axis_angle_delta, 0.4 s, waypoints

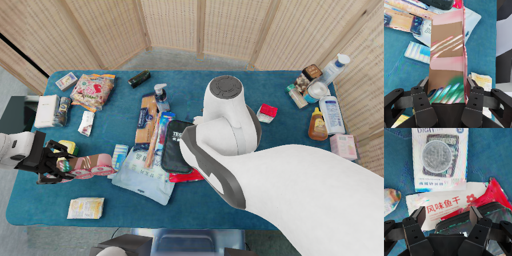R 477 -54 135, 0 -1 -100, -93 36 0, 68. L 309 406 160, 0 -50 -86, -95 -26 15, 52. Camera 230 -16 840, 36 6 -93, 12 -99 -1

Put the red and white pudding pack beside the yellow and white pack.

right position: 2.1 0.4 -5.5; rotation: 0.19 -0.71 -0.67 0.5; gripper: 6.8
left position: -4.1 6.0 -1.2; rotation: -0.07 0.46 0.89 7.9; gripper: 1.2
